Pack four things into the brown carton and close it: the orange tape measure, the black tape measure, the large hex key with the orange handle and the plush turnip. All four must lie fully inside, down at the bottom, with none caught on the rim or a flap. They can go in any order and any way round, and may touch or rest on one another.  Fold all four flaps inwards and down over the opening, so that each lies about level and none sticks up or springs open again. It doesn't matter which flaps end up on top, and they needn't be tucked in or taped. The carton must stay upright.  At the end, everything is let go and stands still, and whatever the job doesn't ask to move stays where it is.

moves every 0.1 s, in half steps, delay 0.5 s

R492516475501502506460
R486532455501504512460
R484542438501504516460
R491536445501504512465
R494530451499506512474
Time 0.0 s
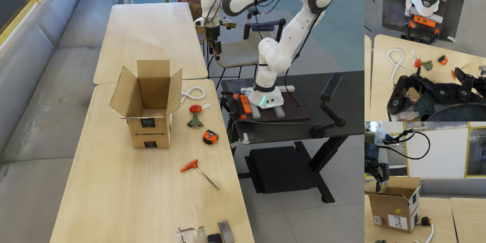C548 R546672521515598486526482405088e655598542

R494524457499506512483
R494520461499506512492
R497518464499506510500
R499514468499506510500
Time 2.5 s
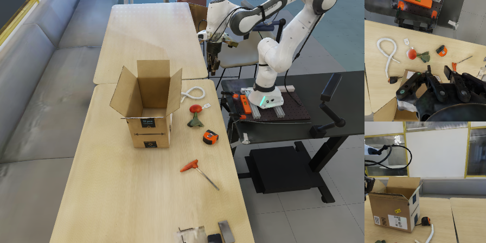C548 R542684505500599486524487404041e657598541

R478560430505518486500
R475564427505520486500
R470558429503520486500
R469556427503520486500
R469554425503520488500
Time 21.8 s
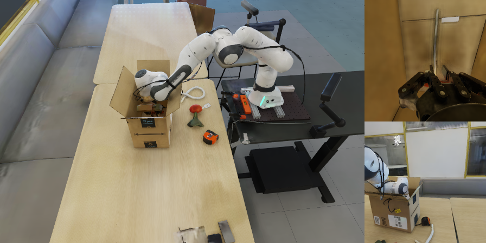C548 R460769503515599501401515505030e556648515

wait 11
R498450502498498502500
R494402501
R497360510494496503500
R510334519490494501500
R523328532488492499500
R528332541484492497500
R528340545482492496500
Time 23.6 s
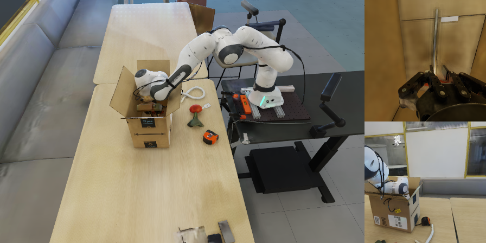C548 R459768503514599501401514505030e557647515

R526346547482492498500
R520350548482492498500
R518352548482492498500
R514352549482492500500
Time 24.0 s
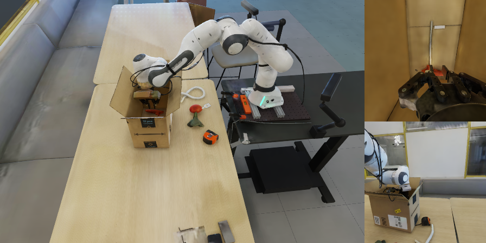C548 R457745505510599496401510503030e561635518

R509354553484492503500
R502356562484492505536
R500358570484492505536
R498368584484494505534
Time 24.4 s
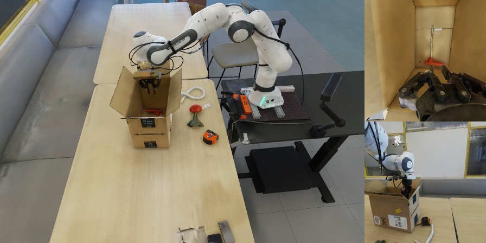C548 R458721512509599488400509500030e568623524

R497376596484494505525
R497406596486494505517
R496432592488494505508
R494468588490494503500
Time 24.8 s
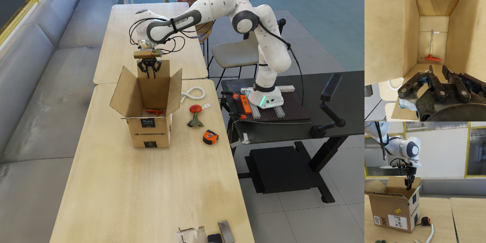C548 R459699520506598480400506497036e574616530

R494490586490494501500
R494518584490492499500
R491540581490492499500
R488566569490492497500
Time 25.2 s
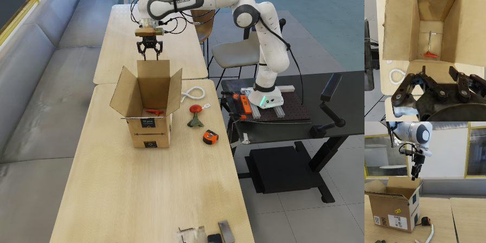C548 R460681534502596471400501496066e577613537

R487582559490492497500
R486586547492492497500
R485592535492492497500
R483596529492492497500
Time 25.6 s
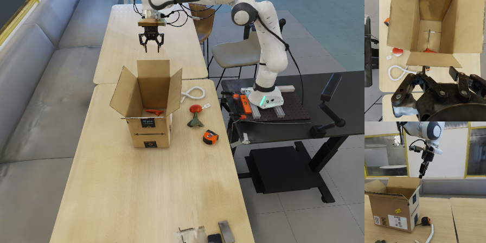C548 R460679547500594466400498495066e577614542

R484594523494492499500
R484598519494492499500
R485600513494492499500
R487596509492494499500
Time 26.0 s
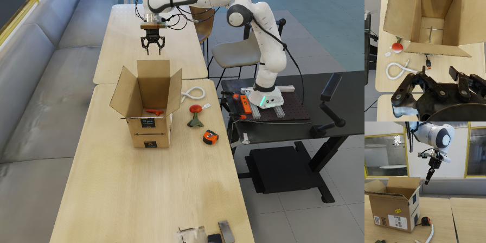C548 R461690555502592460400499492066e573617546

R487598507492494501500
R489600507492494501500
R489598507494494501500
R491600505494494501500
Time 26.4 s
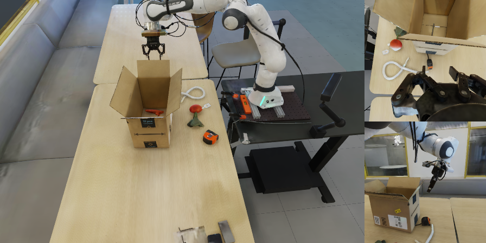C548 R461703558505590457401500489066e569622549

R492602503494494501500
R492598503494494501500
R492600503494494501500
R492596503494494501500
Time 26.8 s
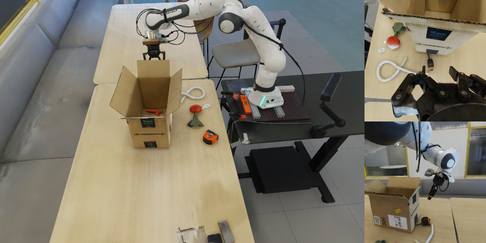C548 R460717558507588453401501487066e565628550

R490588503494494501500
R489572505496496504500
R486560505496496504500
R485548507
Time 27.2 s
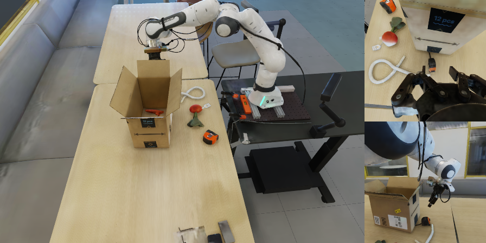C548 R461730558508586450401501485066e562633552

R485542507
R483536507
R483534507
R483532507498496504500
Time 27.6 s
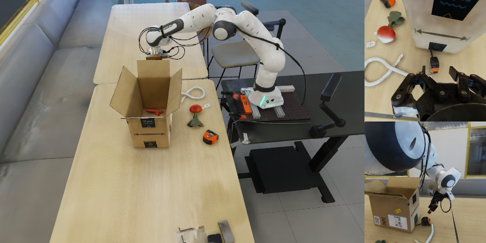C548 R462742557509585448401500483066e559638553

R483532507
R483532508
R483530508
R483524508
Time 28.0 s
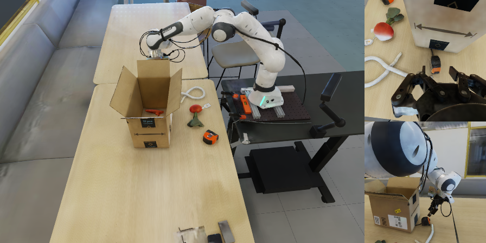C548 R462747557509584447401500483066e558641554

R483518507
R483512507
R483510507
R485510509
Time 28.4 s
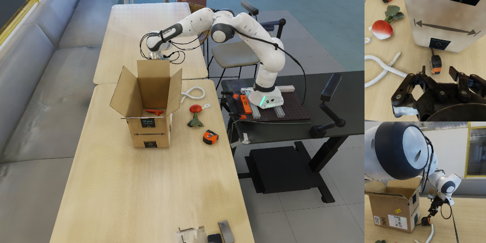C548 R462750557509584446402499482066e557642554

R485512509
R487512507
R491510505
R496506502
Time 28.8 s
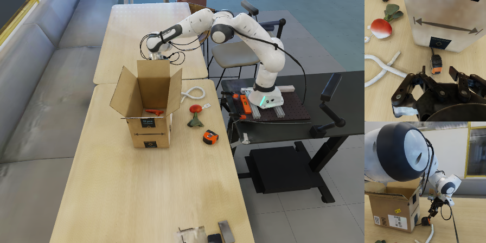C548 R462751557509584446402499482066e557643554

hold
hold
R502494498
R504494498
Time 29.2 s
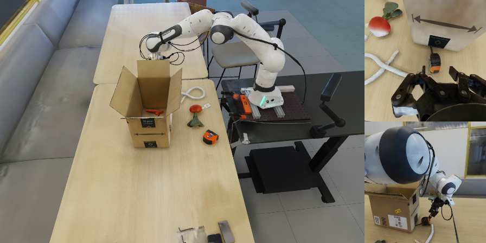C548 R461752557508584446402498482066e557645555

R506496499
R506496499
R506498499
R506498501
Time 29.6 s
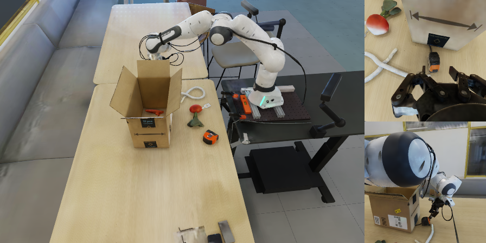C548 R460753558508584446402497481066e556646555

R504498500
R504498500
R504498500
hold
R501520488500494498500
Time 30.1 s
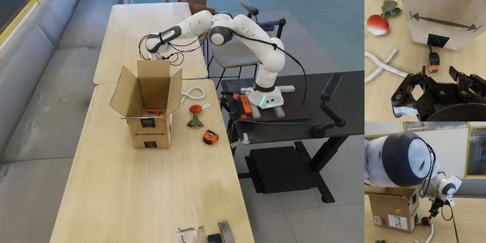C548 R460753557508584446402498481066e556646555

R498542476502488498500
R499564462502488500500
R498582456504490500500
R500582460506494501500
R497574470506496503500
R493552483506498505500
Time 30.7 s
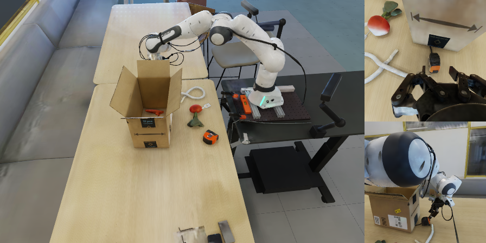C548 R460753557509583446402498480066e556647555

R493532493506498505500
R492518501506500505500
R490512503504500504500
R492512501504500504460
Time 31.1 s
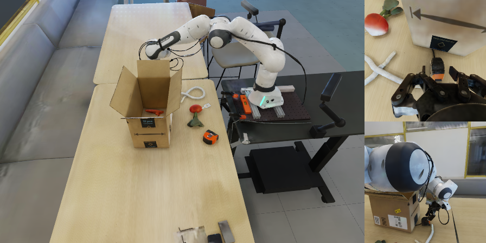C548 R462762550513583445403500477066e554650553

R492512501504500504460
R492512501504500504460
R496510500504500502460
R500508498502500502460
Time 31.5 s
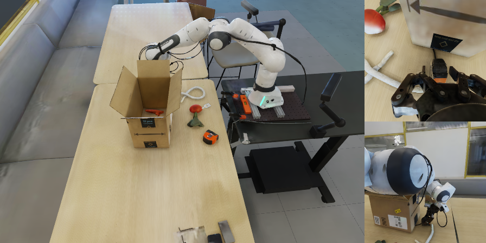C548 R462766548513583446403500476066e553652552

R502504498500500500464
R502504498500500500464
R502504498500500500464
R502504498
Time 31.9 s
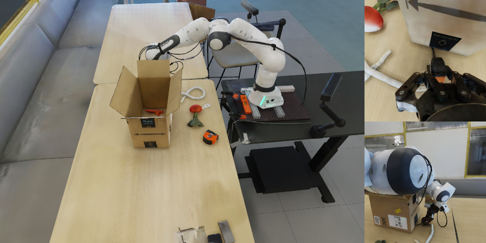C548 R461766549512584447403498476041e553652552

R502504498
R502504498
R502504498
R502494502
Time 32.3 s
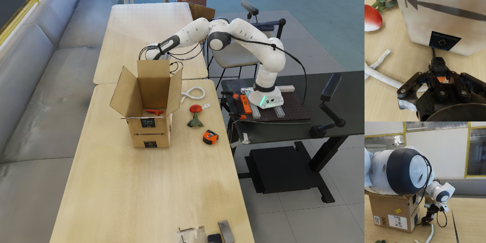C548 R461766549511584447403498476036e553652552

R502484504
R499466512
R498448518
R492434541
R488420561
R487416581
R485416593
R488426587
R488404587498500498490
R488386583500504502490
R493360580500506504490
R501338574500508504490
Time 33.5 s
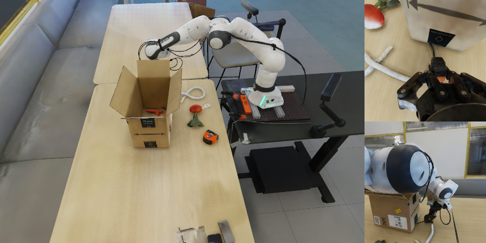C548 R459760556509585448403497477036e554651554

R509364551
R516356546498506500490
R522352540498508500490
R528338543498510500490
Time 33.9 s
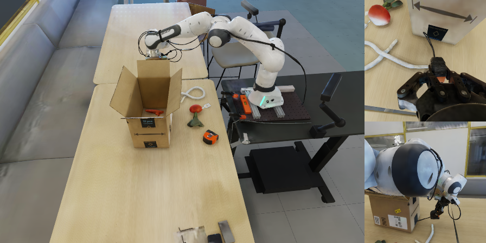C548 R456750568507585448403494478036e556651559

R534324543496512502490
R535360531496510500490
R540358526496510500490
R540354520496512500490
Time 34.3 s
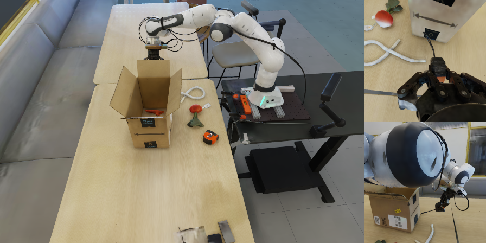C548 R455733576501586448402490481036e559644562

R541338516496514500490
R543320512496516500490
R540358506496512500490
R541364492496512498490
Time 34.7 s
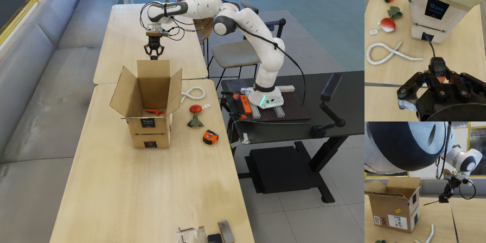C548 R456714583495586449402486485036e564636563

R540370480496512498490
R538378455498514496490
R536380435501514494490
R536402415503512490490
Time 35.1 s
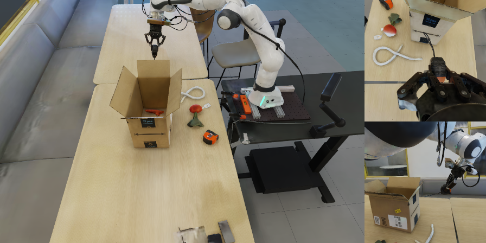C548 R458696586490586451402483490036e569628562

R535422407507512489490
R532444415511510489490
R528460416513510489490
R526470418513510489490
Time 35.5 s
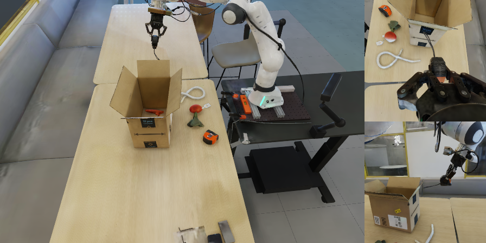C548 R460680583486586451402482495036e574620559

R525474424513510491490
R523478422515510491490
R523482420515510491490
R523482422515510491490
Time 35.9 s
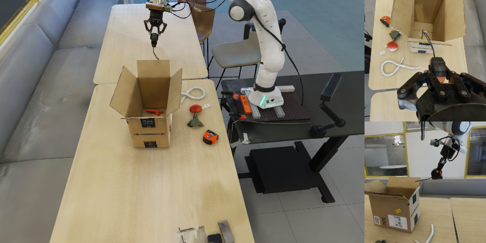C548 R461671569487588454401485498036e579613552

R521490422513510491490
R519494423513510491490
R516498431513510493490
R514494453511508495490
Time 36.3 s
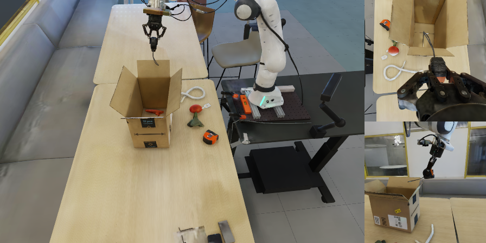C548 R462671555490591459401488499036e583609546

R515494465509508495490
R514494475509508495490
R514494481507506495490
R512492483506506497490
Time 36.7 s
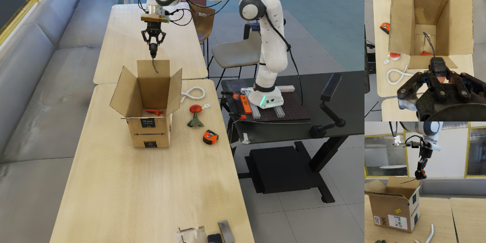C548 R462673541492593465400492501036e585607541

R509490485506506497490
R509488489506506497490
R509486491506506497490
R507484493506506499490
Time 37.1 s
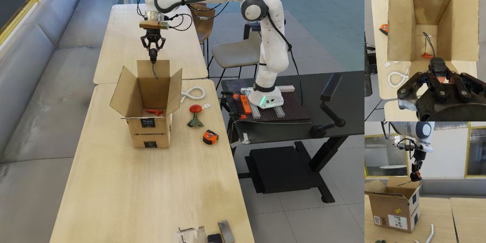C548 R463676534494595468400494502036e586607538

R507486493506506499490
R507484495504506498490
R508480499504506498490
R508478505504506498490
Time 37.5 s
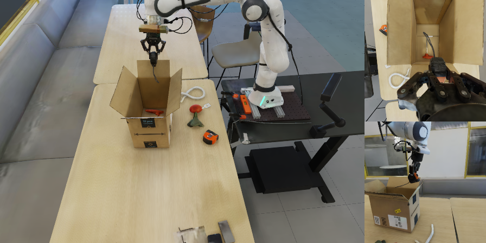C548 R463678530495595470400496503036e585607537

R507476509504506498490
R507474509
R505474509
R505474507
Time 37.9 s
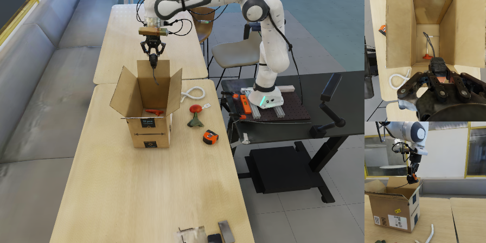C548 R463680528496596471400496503036e585607536

R506480505
R506488503
R506496503
hold
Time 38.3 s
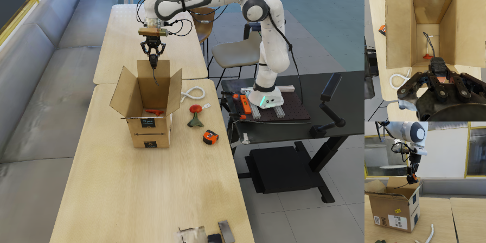C548 R463680528495596472400497504036e586607536

hold
hold
R496502500
R494502499
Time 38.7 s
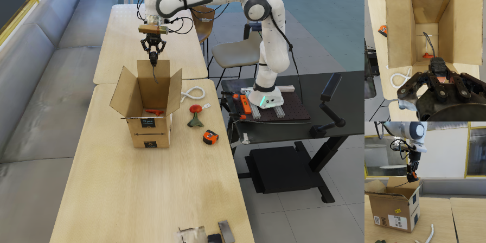C548 R464677528494596473400496506036e587606536

R494502499
R494502499
R494502499
R496502500
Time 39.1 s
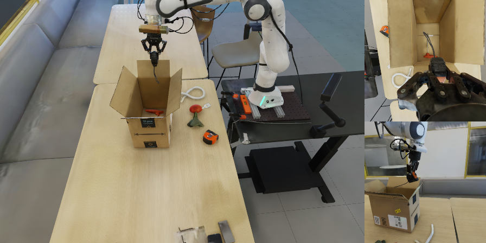C548 R465677529495596473400497506036e587606536

hold
hold
hold
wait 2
R500522482500500498490
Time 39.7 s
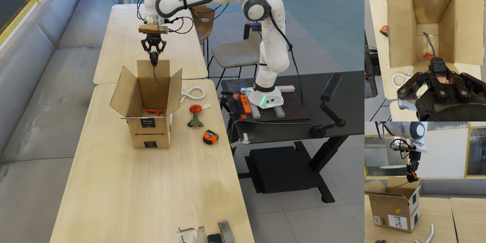C548 R464677528496596473400497506036e587606536

R499546464503500494490
R498562452505500492490
R497578444507502493490
R495586443509504493490
R493582447509506495490
R494586453508506497490
R494588457508506497490
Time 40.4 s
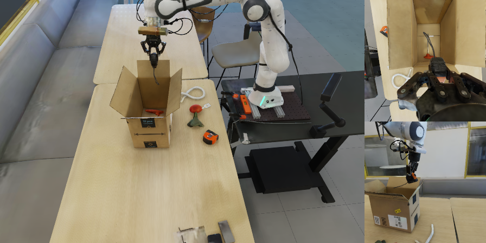C548 R464680526497596473400499505036e585607536

R496584461508506497490
R497588464508504497490
R497590466506504497490
R499588470506504499490
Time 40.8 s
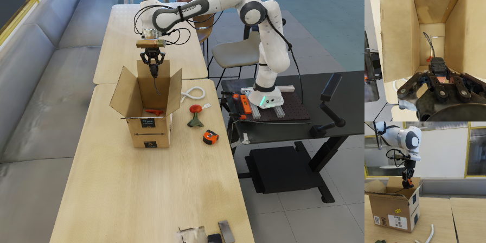C548 R464691518503597475400504505036e581610533

R499592472506506499490
R499594472508506499490
R500590474508504499490
R500592474506504499490
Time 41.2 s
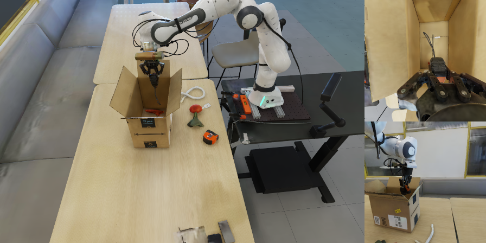C548 R463703512507597478401508506036e577614530

R500594474506504499490
R500590478506504499490
R500592478506504501490
R500594478504504500490
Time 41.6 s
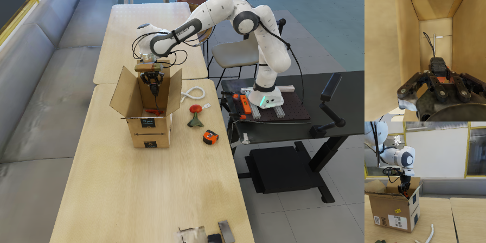C548 R463717507510597479401511507036e572618528

R500588478
R502592480
R502590482502504502490
R504584482
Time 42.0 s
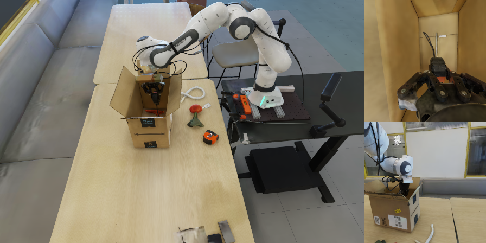C548 R464730504513597481401514508036e568623525

R501562484
R501552486498506504490
R501540488498506504490
R501534490497504506490
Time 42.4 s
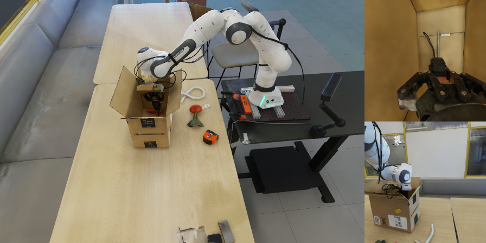C548 R465744502514597483402516508036e564629524

R501532490497504506490
R503528490497504506490
R505526492
R505518494
